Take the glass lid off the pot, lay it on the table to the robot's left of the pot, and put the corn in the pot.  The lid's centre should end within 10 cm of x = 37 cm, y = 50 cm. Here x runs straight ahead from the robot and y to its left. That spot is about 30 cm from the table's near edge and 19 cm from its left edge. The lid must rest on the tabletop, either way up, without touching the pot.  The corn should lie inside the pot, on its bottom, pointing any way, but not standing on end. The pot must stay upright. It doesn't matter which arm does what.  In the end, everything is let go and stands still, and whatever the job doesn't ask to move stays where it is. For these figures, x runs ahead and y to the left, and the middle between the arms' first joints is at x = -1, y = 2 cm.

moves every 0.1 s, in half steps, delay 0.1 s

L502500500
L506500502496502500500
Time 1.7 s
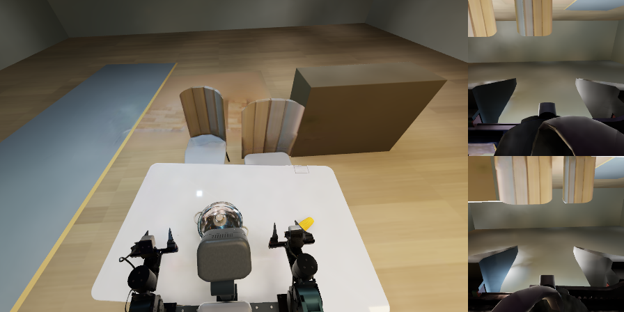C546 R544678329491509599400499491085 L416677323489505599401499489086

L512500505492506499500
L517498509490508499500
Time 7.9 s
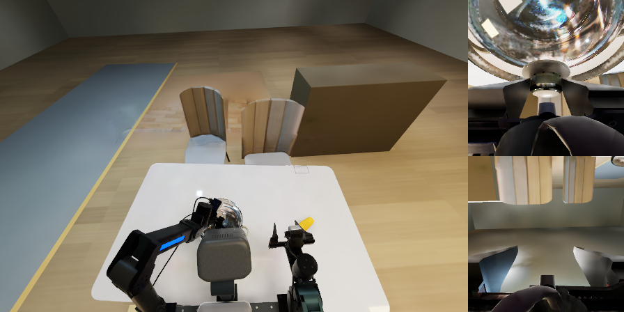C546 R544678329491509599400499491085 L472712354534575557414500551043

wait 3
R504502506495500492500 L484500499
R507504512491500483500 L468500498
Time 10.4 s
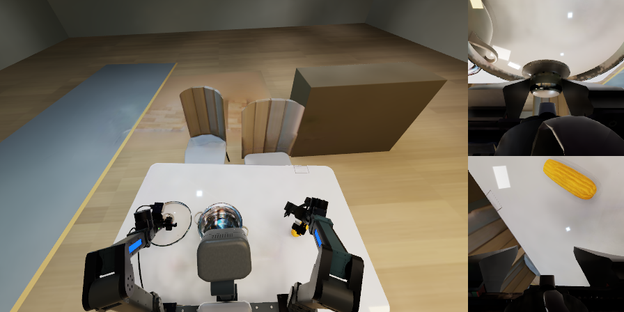C546 R573706353502582557453551428085 L404713351504575566400501506043

R533550516471466488500 L438528498502490498490
R533550514471466490500 L440532498502490498490
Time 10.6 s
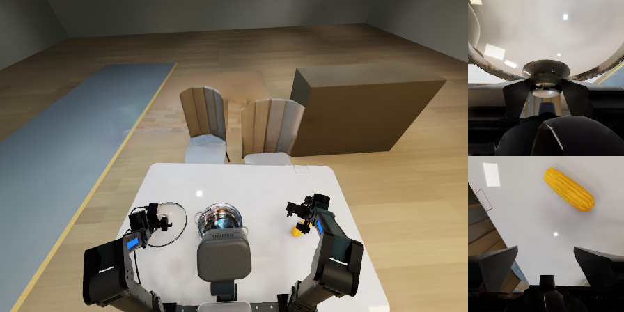C546 R578712355500588547466545417085 L396716350500575566400501500043

R533552512470464492500 L444538498502490498490
R531552510470462494500 L448540501502490498490
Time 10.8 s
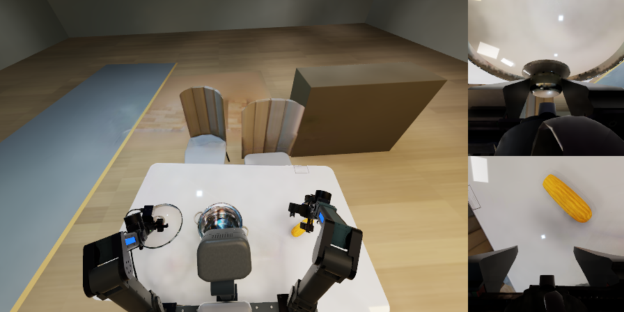C546 R581715357499591541474540412085 L391719350498575566400501496043

R528554508470462498500 L452544501502488498490
R524556506470462500500 L454548499502488498490
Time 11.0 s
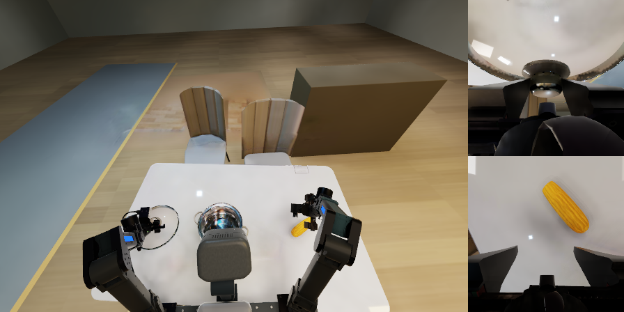C546 R585720359497594533485533407085 L385723350495575566400501491043

R520556501470460502500 L454552499500488498490
R520556499472460506500 L452556497500486498490
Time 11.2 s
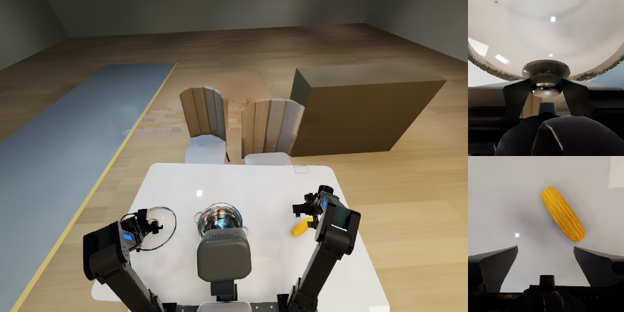C546 R588725360494597525496524403085 L381727350492575566401501487043

R516556495471460508500 L454558497502484500490
R511556493471460512500 L456560495502484500490
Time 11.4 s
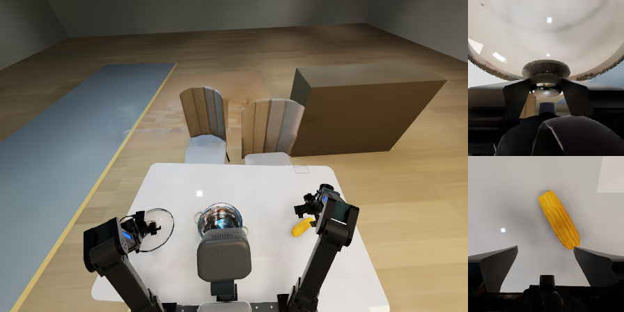C546 R591731362490599514511515402085 L375734350488575565402501481043

R505554488473460514500 L462562496500488498490
R503554486473460518500 L464564496500490498490
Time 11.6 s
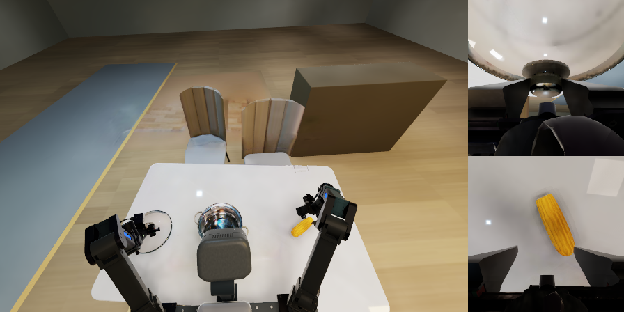C546 R593734362487599507519510402085 L372739350485575565403500477043

R499554482475460520500 L474562496
R491552479474462522500 L482560495
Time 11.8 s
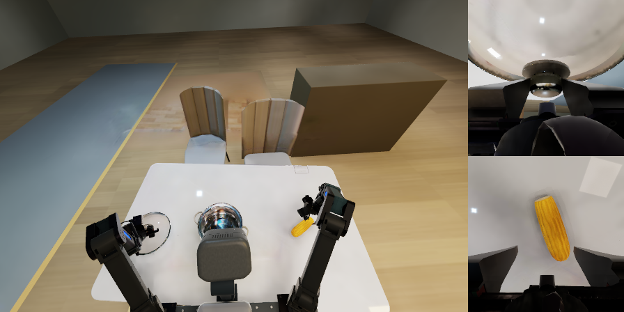C546 R594739362483598499531504405085 L368744350483575564403501474043

R485546477476464524500 L494546494
R484542475478466527500 L500536494
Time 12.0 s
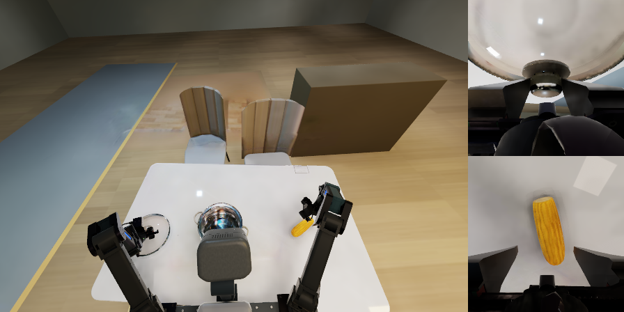C546 R595744362478597491542501409085 L366749350483575564404501473043

R480532475482472525500 L504526494
R478526474484478523500 L506520494
